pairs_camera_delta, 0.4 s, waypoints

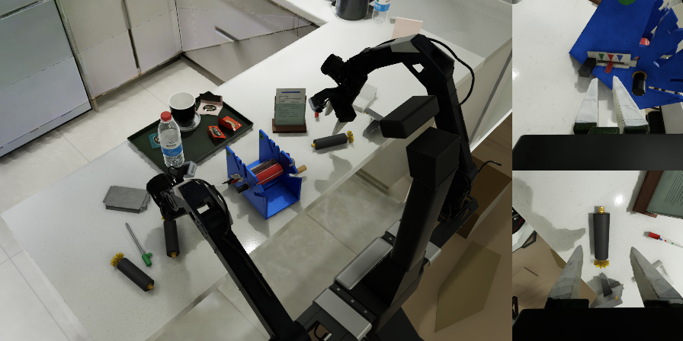R 233 -149 1491, -23 53 82, -29 -84 46, 60. L -104 51 1401, 68 -30 67, 66 -14 -74, 18. Camera 1148, 0 -66 -75

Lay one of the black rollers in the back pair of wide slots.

R: position x=-9 y=+54 z=+85 rotation rx=+0.5 ry=+2.3 rz=+0.4 grip=-1 | L: position x=+0 y=+0 z=+0 grip=-1
